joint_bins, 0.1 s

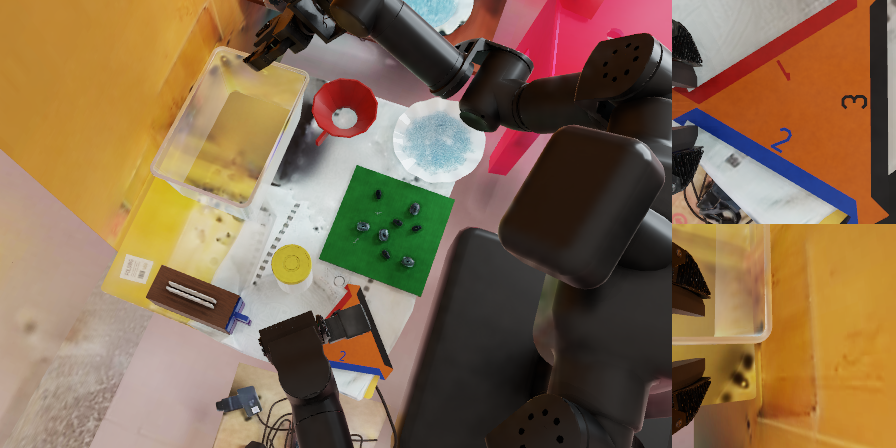R joints -37 -11 -9 -87 4 80 24, 633 -336 164, 65 12 -75, 0 -99 -16, 34. L joints -44 46 -75 -101 -37 5 -75, 365 171 14, -1 0 -100, -63 77 0, 30. Camera 252 300 1317, 10 -29 -95, -95 -32 0

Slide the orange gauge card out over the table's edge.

128 128 128 128 128 128 128 105 124 127 125 131 126 113 129 0
